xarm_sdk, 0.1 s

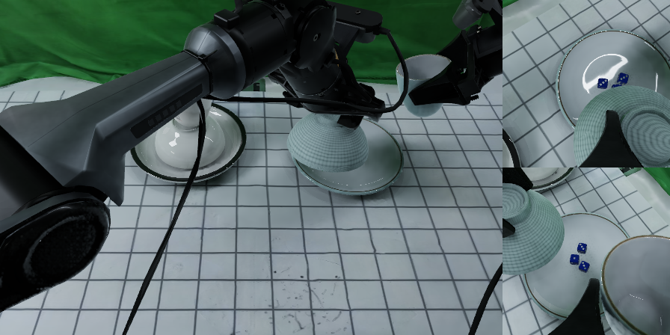R 518 -235 144, 30 64 -71, 89 -46 -3, 73. L 453 -100 139, 43 -38 -82, -59 -81 6, 49. Camera 20 13 505, 67 0 -74, 1 -100 1
right.set_servo_cartesian([518.4, -235.0, 144.3, -177.6, -44.8, 61.1])
right.set_gripper_position(624)
left.set_servo_cartesian([452.9, -99.9, 139.2, 175.5, -34.4, -33.4])
left.set_gripper_position(418)

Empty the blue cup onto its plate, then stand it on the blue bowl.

right.set_gripper_position(274)
left.set_servo_cartesian([474.4, -120.2, 128.0, 177.2, -38.2, -33.1])
left.set_gripper_position(61)
